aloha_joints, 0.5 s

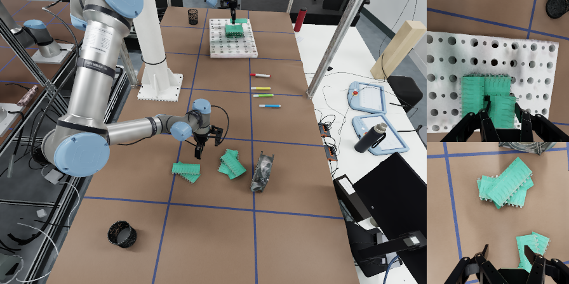R joints 39 -105 112 -66 114 65, 325 -540 54, -3 -9 -100, -14 -99 9, 87. L joints -67 -81 -98 -117 -124 -223, 462 704 121, 10 8 -99, -11 99 7, 60. Camera 419 -1140 1004, -3 57 -82, 100 7 1
[-1.161, -1.413, -1.708, -2.041, -2.165, -3.896, 0.68, 0.677, -1.827, 1.949, -1.144, 1.997, 1.130, 0.99]

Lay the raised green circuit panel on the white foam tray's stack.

[-1.161, -1.413, -1.708, -2.041, -2.165, -3.896, 0.29, 0.659, -2.007, 1.934, -0.975, 1.991, 0.952, 1.00]
